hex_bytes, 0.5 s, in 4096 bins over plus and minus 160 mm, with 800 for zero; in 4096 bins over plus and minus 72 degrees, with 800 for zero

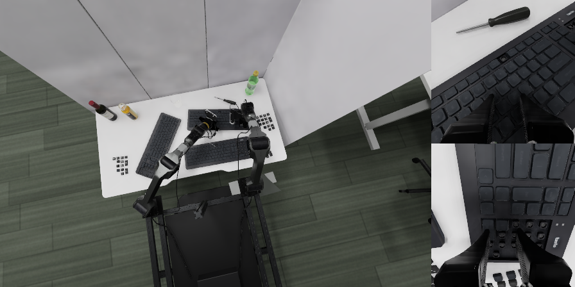R 174 1192 399, 2 100 -4, -2 4 100, 31. L -16 1205 412, 38 75 55, 82 0 -57, 31. Camera 1230, 0 98 21, 100 0 0

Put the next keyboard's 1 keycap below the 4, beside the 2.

7FE7F280B800800800ADF800800800800800800AE9
